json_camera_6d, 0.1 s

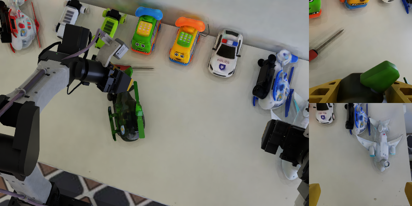R 285 71 749, 14 -18 97, 95 30 -8, 94. L -80 -67 1039, 74 12 66, 56 44 -70, 44. Camera 1061, 0 -30 -95
{"right": {"position": [0.285, 0.071, 0.749], "rotation": [0.280, -0.936, -0.213, 0.950, 0.302, -0.078], "gripper": 0.094}, "left": {"position": [-0.080, -0.067, 1.039], "rotation": [0.373, -0.890, -0.261, 0.560, 0.441, -0.701], "gripper": 0.044}}

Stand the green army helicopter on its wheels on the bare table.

{"right": {"position": [0.285, 0.071, 0.749], "rotation": [0.280, -0.936, -0.214, 0.950, 0.302, -0.078], "gripper": 0.094}, "left": {"position": [-0.041, -0.040, 1.020], "rotation": [0.225, -0.940, -0.256, 0.385, 0.327, -0.863], "gripper": 0.000}}
